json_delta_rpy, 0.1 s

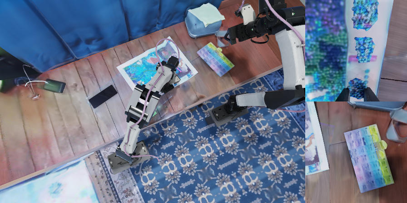R 282 -359 313, 49 -2 -87, -3 -100 1, 90. L 260 -13 27, -2 2 -100, -98 -19 1, 12. Camera -13 179 931, 24 -11 -96, -40 -92 1

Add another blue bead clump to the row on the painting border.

{"left": {"position": {"x": -0.3, "y": -0.2, "z": 0.3}, "grip": 0.07}}
